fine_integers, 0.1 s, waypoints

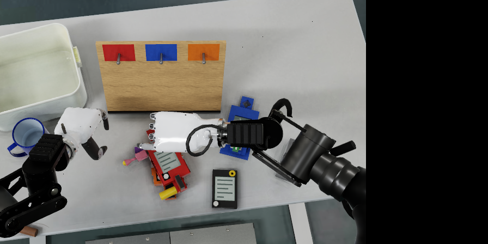R 410 20 129, -15 33 -93, -8 94 34, 89, tips -70 98 178, -70 202 185, -67 123 143, -86 121 132, -107 126 124. L 449 145 95, -6 -49 -87, 99 -12 0, 38, tips 30 108 191, 33 182 200, 40 128 150, 61 130 141, 81 136 135. Camera 92 -1 1117, 35 -3 -94, -8 -100 0
40985,2017,12889,1531,-29545,-5165,8899,-7048,9763,17827,-7034,20209,18464,-6661,12307,14330,-8637,12128,13237,-10715,12578,12391,44883,14521,9493,20515,18283,-5488,3848,3034,10819,19087,3272,18199,19999,3980,12821,14980,6056,13033,14101,8149,13561,13471

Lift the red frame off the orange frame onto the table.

38041,235,6089,5841,-30869,-72,8900,-7047,9763,17827,-7034,20210,18464,-6661,12307,14331,-8637,12128,13237,-10715,12578,12391,44933,14605,9523,20408,18352,-5459,3640,3033,10814,19087,3271,18203,19999,3980,12821,14980,6056,13033,14101,8149,13561,13471
